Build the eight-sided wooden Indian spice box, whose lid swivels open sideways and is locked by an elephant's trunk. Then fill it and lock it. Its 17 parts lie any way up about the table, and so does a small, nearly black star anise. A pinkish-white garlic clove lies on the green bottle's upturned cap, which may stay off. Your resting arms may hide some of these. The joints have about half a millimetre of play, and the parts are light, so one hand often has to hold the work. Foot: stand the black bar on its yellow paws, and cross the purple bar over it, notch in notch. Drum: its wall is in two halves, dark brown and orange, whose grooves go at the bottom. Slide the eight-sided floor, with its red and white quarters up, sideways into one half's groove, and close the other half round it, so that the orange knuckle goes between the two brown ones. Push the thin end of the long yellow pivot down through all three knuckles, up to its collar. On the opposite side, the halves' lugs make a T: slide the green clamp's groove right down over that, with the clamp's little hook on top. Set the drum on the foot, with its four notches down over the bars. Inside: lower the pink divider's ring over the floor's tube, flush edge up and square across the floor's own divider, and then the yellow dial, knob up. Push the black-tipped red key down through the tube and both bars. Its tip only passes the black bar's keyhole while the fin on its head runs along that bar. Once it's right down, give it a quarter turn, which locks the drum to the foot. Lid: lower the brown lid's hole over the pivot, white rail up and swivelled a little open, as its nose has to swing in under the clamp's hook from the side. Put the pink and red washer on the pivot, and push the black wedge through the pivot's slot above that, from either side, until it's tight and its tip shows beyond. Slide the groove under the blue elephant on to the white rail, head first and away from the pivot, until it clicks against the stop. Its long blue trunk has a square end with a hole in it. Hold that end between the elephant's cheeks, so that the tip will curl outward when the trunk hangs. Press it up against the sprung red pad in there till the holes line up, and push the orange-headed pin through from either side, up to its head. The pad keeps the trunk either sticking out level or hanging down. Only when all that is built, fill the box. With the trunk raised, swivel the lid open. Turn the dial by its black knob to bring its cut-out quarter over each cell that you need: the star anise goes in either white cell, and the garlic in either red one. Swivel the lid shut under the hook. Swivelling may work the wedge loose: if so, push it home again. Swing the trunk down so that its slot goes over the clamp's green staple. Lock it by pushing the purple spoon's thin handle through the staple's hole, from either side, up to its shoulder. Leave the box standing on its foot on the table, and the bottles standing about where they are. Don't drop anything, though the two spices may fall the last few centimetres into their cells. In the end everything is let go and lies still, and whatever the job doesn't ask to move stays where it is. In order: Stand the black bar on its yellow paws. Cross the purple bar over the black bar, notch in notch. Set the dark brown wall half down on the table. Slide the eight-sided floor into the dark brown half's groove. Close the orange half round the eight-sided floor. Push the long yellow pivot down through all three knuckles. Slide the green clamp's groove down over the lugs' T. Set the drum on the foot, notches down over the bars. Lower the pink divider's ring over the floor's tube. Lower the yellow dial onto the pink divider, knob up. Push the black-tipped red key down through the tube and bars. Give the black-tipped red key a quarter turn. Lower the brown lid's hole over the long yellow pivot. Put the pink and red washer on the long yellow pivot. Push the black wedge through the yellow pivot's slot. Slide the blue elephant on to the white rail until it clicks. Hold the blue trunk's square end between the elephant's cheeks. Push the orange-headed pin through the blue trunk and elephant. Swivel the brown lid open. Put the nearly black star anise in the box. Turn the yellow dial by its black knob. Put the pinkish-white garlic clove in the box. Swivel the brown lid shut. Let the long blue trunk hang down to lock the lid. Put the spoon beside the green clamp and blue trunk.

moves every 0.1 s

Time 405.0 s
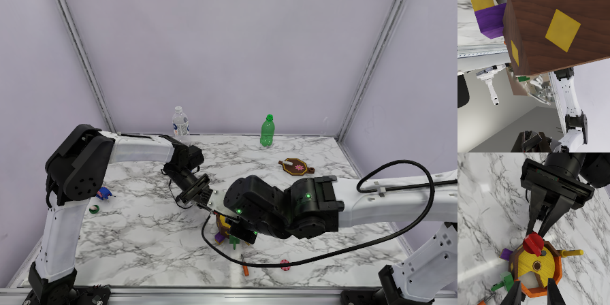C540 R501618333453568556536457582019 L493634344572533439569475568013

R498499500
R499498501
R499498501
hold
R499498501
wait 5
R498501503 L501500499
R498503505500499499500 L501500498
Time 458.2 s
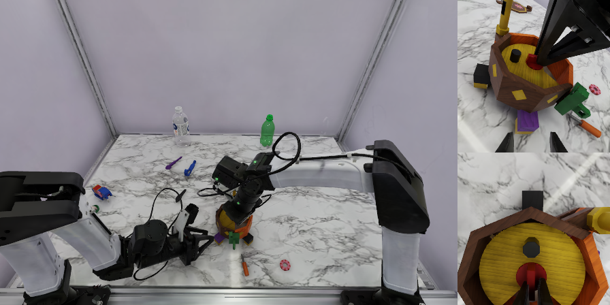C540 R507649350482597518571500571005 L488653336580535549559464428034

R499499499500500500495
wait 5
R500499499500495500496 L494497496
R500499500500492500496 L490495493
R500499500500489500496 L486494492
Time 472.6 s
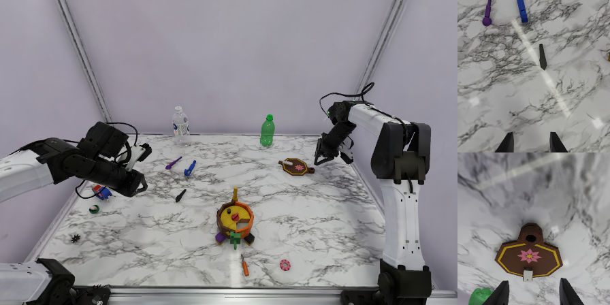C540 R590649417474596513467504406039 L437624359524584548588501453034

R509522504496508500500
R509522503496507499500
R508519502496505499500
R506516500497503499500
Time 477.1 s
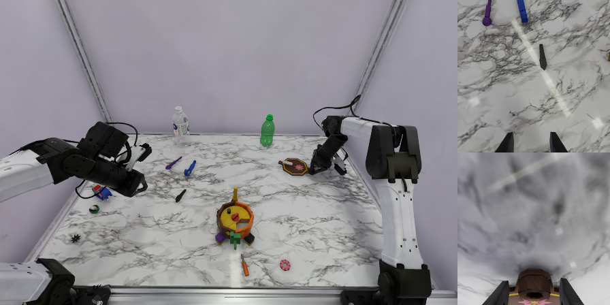C540 R590664418476596511460501408035 L437624359524584548588501453034

R500499500500500500474
R500499500500500500484
R500499500500500500491
R500499500500500500491
R500499501500500500491
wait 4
R499486497500497500490
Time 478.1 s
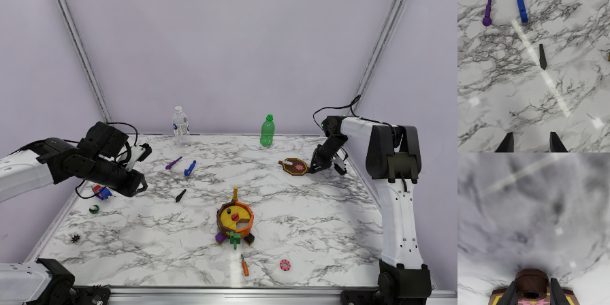C540 R590664418476596511460501408024 L437624359524584548588501453034

R498473492500495500490
R495470481500487499490
R491469472501480499490
R489468464502474499490
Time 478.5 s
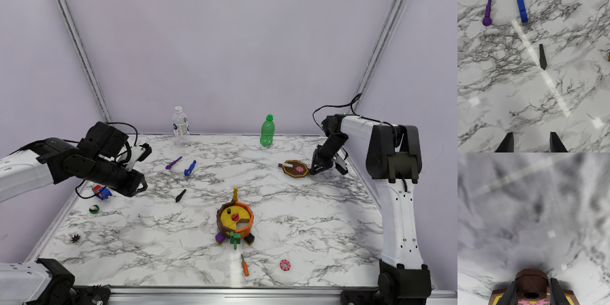C540 R589662414476597505469498405024 L437624359524584548588501453034

R488467458503471499490
R489469457503470500490
R490474457503470500490
R491479456503469501490
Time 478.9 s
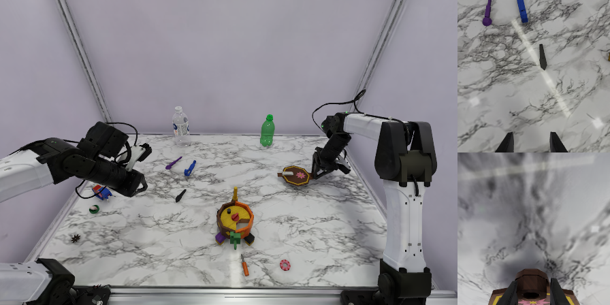C540 R586657402476597499494498400024 L437624359524584548588501453034

R491482454502469501490
R492482453502469502490
R492482453502469502490
R493484452503469503490
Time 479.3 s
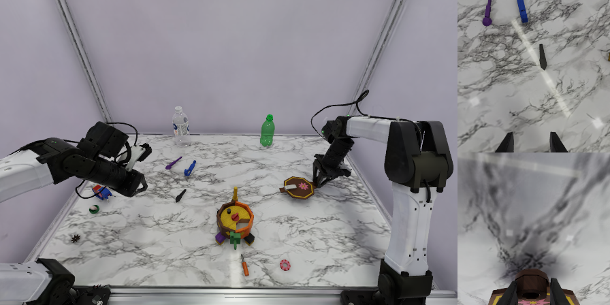C540 R584655389477597492521497402024 L437624359524584548588501453034

R493486452502470503490
R495488464502477503490
R496496471502480503490
R497503475502483503490
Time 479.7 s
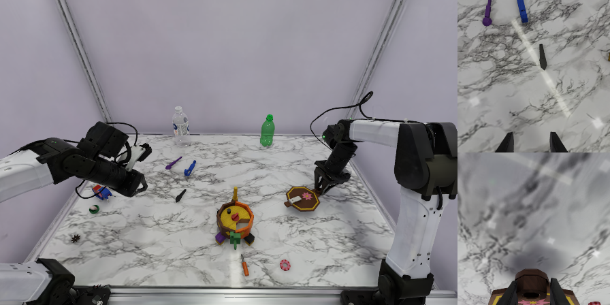C540 R583654379477597487541497409024 L437624359524584548588501453034

R498507475502485503490
R497507484503489502490
R497505494505492502490
R497504500506495502490
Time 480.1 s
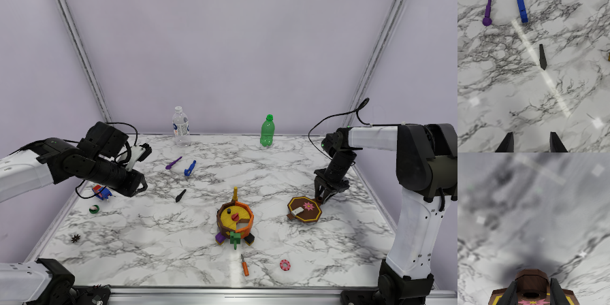C540 R583658374478596484548496413024 L437624359524584548588501453034

R499505500505496502490
R499502499504497502490
R499502498503498502490
R499504497502498502490
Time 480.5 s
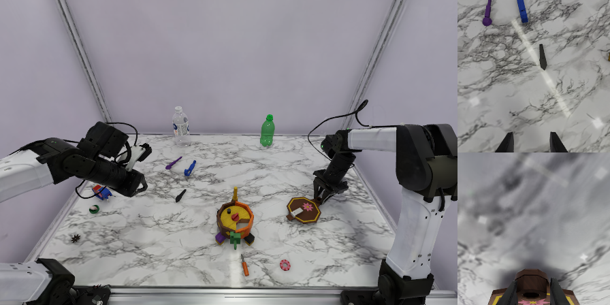C540 R583660375478596486549499413024 L437624359524584548588501453034

R499506496502498501490
R499507496
R499505496
R499503496
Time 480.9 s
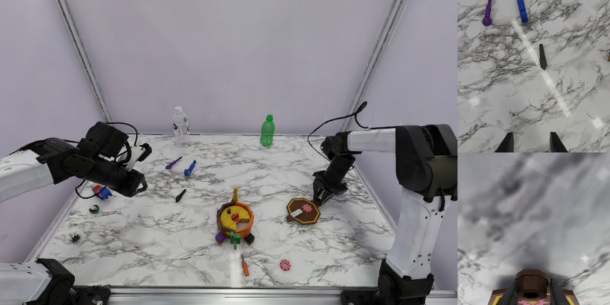C540 R583661375477597487549500413024 L437624359524584548588501453034

R499502496
R499502495
R499501495
R499499497
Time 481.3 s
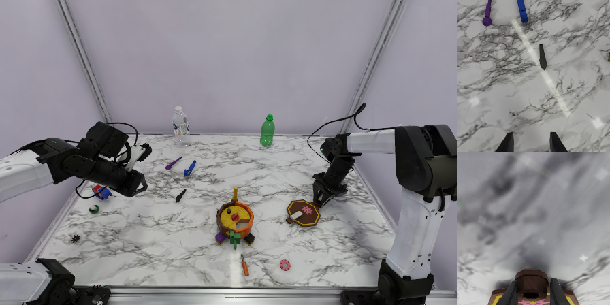C540 R583663374478596486550499414024 L437624359524584548588501453034

R499497500
R499496501
R500495501
R500496501
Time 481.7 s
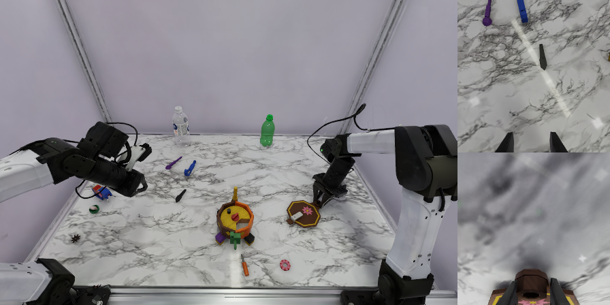C540 R583663374478596486551500414024 L437624359524584548588501453034

R500496501
R500498501
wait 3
R500503499
R499505499
R499508499
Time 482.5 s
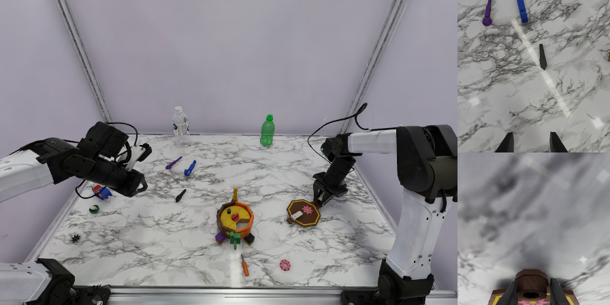C540 R583662374477597487551501414024 L437624359524584548588501453034

R499510499
R499508499
R499507499
R499505499
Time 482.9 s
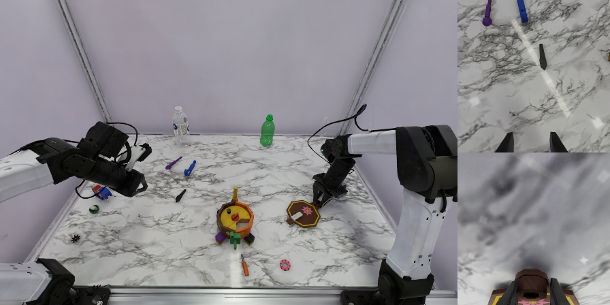C540 R583663374477597488551501414024 L437624359524584548588501453034

R499505499
R499505499
R499505499
R500505499
R500504498
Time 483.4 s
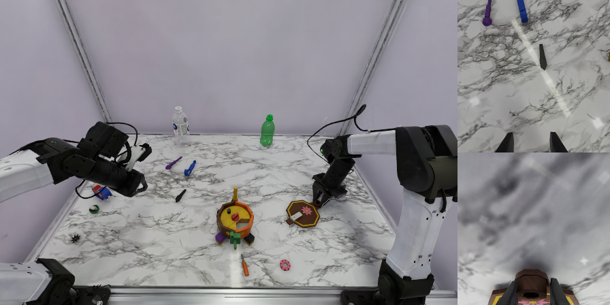C540 R582663374477597488552502414024 L437624359524584548588501453034

R500504498
R500504498
R500503499
R500503499
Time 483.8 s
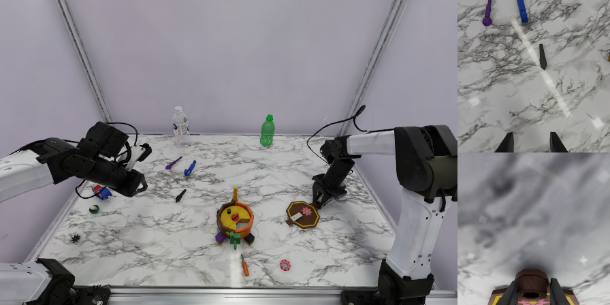C540 R582664374477597487552501414024 L437624359524584548588501453034

hold
hold
hold
R500501500499500501524
R500500500499500501524
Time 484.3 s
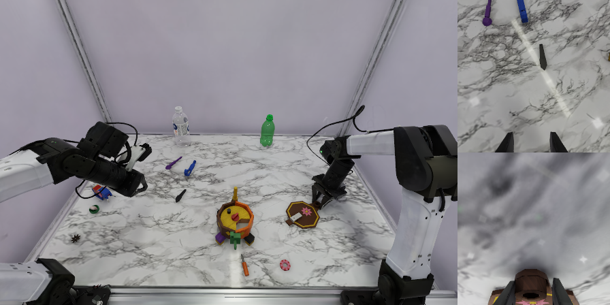C540 R582665374477596487551500414036 L437624359524584548588501453034

R500500500499500500519
R501498501
R501497502
R501497502
R502496502
R502495502501501500500
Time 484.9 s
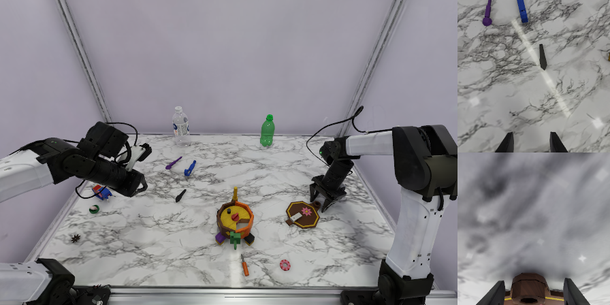C540 R582665373477596486551499414046 L437624359524584548588501453034

R503490503
R504484504
R501476504501500498500
R499468504502499496500
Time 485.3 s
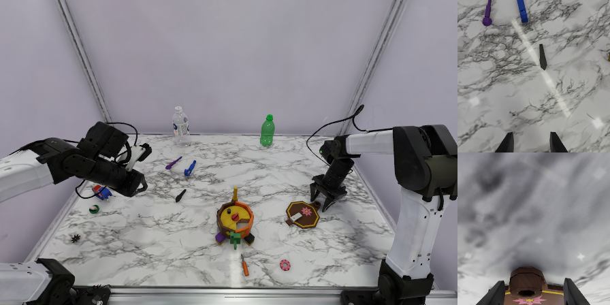C540 R582663373477596484551498414046 L437624359524584548588501453034

R486470497504499489500
R475473489505498482500
R476479488505499483500
R476482486508501481500
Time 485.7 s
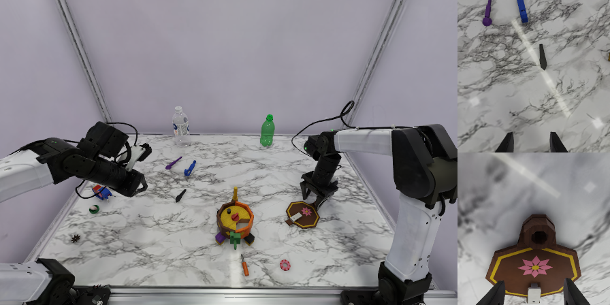C540 R573658370490598486556494418046 L437624359524584548588501453034

R482485487510504480500
R489487490510504482500
R488487487511503484500
R493489488511504485500
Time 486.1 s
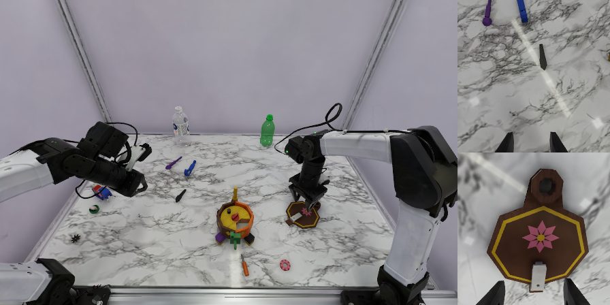C540 R565655366504600494556493418046 L437624359524584548588501453034

R496490489512505486500
R496489492512504488500
R499490494510504491500
R502493497510504492486
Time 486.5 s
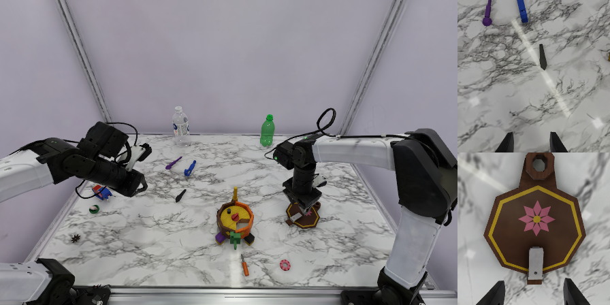C540 R561653363513599501555494417044 L437624359524584548588501453034

R503495498510503493486
R502497497510502493490
R499497499510501494500
R498496501511501495500
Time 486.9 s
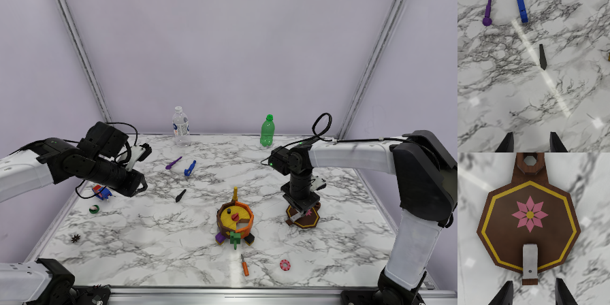C540 R560654360518598505554494416032 L437624359524584548588501453034

R499496502511502496500
R501495503510502497500
R502494505508502498500
R504493506507501499500
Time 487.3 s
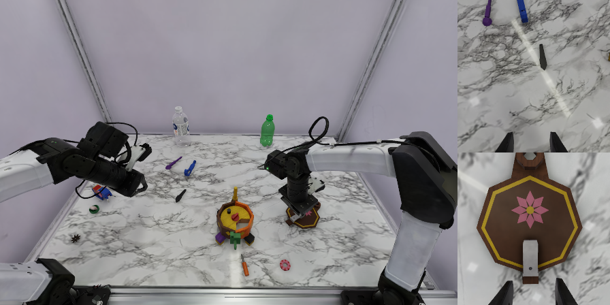C540 R559654359521597508553496415032 L437624359524584548588501453034

R504494506506501499500
R504494506506500499500
R504494505506500499500
R504494504505500499500
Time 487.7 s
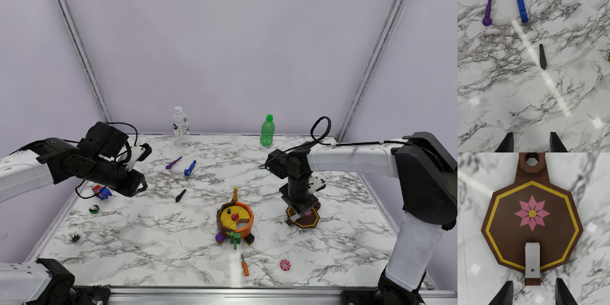C540 R559653360521597512553499415032 L437624359524584548588501453034

R502496503503500499500
R501499502
hold
hold
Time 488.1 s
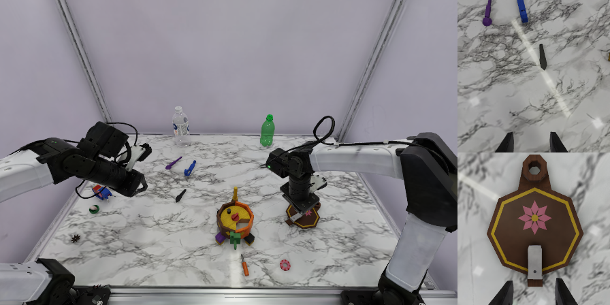C540 R560652361522597514552501415032 L437624359524584548588501453034

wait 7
R502510500
R503516501
R505521502
R504519502
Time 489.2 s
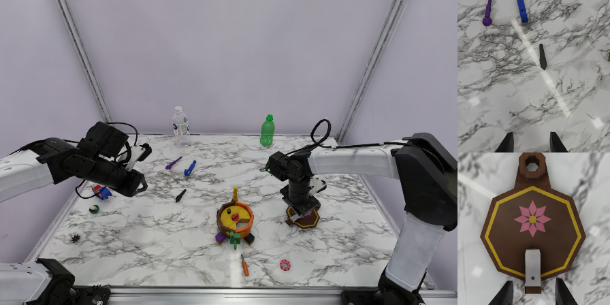C540 R560656361522597514553500415032 L437624359524584548588501453034

R503516504
R503513505
R504512505
R505512504
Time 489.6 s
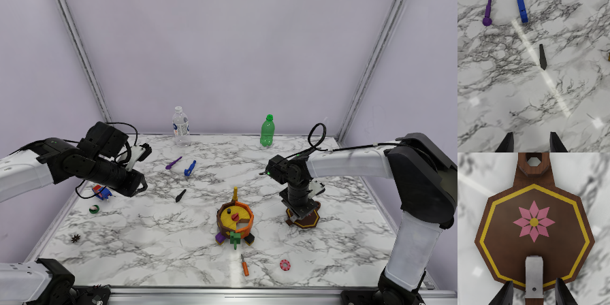C540 R560659361522597514552501415032 L437624359524584548588501453034

R505512503
R505512503
R505510503
R504507502
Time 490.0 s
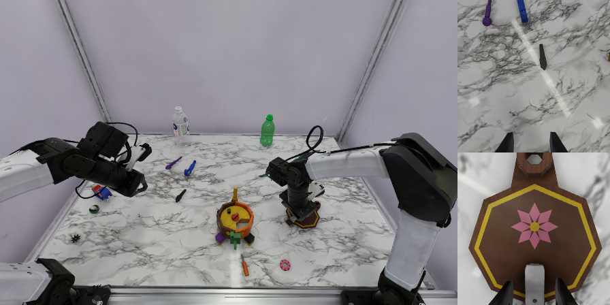C540 R561662362521597514553501415032 L437624359524584548588501453034

R504505502
R504503501
R504503501
R505503500
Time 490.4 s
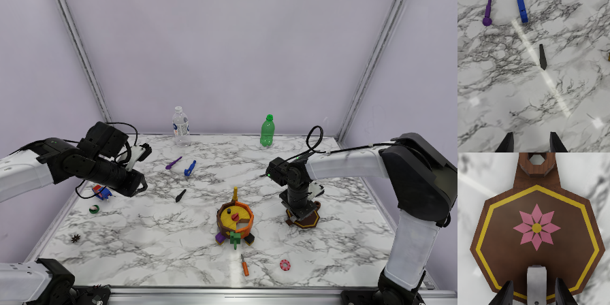C540 R561662362521597515553501415032 L437624359524584548588501453034

R504503500
R502503499
R500501500
hold
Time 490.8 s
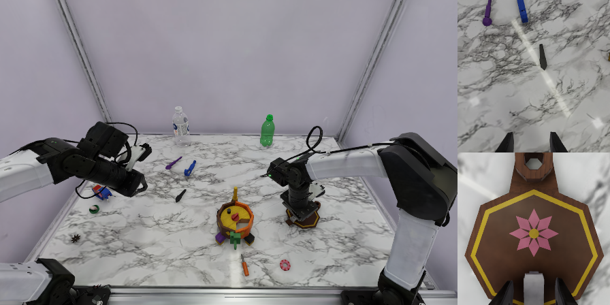C540 R562663362522597514553500415032 L437624359524584548588501453034

hold
hold
R499500500500500501476
R500500500500500501476
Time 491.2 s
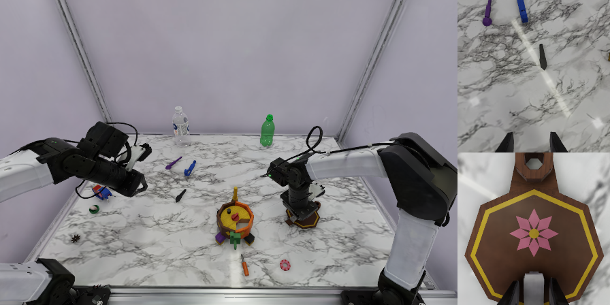C540 R562663362522597514553500415019 L437624359524584548588501453034

R500500500500500501486
R500500500500500501493
R499500500500500501493
R499500500500500501493
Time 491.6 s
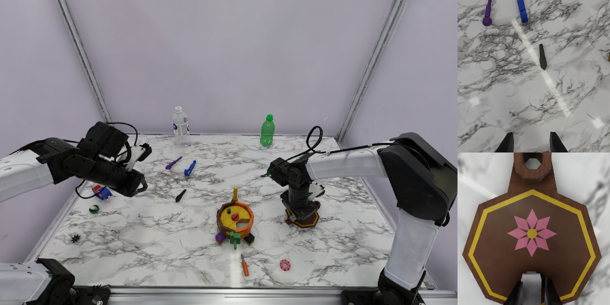C540 R562663362522597514553500415015 L437624359524584548588501453034

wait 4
R495485501500498501490 L515504503500505496500
R492471502500496501490 L529508505501509492500
R491468502500495501490 L533509506501511491500
R480458505501491501490 L540510504502513489500
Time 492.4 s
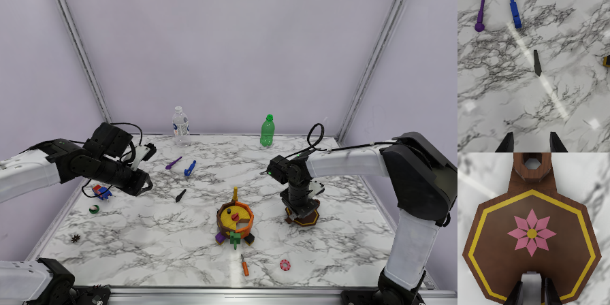C540 R561660363521597513555499416015 L441626361529583547587498451034

R472454505501486501490 L544510501502515488500
R468454504501483500490 L547510500503516487500
R465455499500480500490 L548510499503518486500
R467457495499480499490 L549509497503518485500
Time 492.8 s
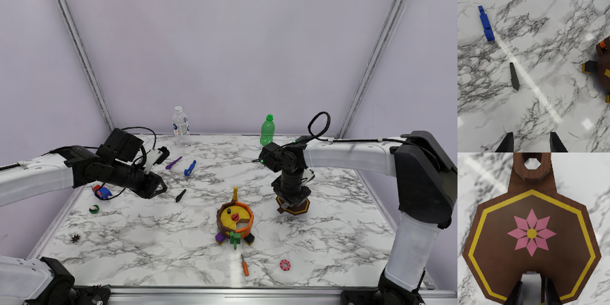C540 R551648365516597519567503426015 L452630362542579544580490441034

R471462493498481498490 L546506496503518486500
R470463491498480497490 L548505492503519485500
R470466489498478497490 L549505490504521484500
R475473488497481496490 L542504489503518486500
